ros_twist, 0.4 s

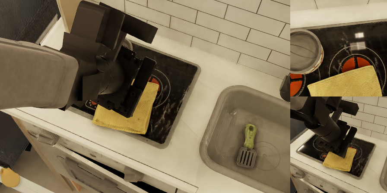R 353 1 96, 57 -7 -82, -11 -99 1, 59. Camera 92 -169 675, 43 19 -88, 41 -91 0

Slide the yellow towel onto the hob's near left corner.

twist: {linear: {x: -0.018, y: 0.127, z: -0.001}, angular: {x: 0.00, y: 0.00, z: -0.02}}
gripper: {position: 0.059}
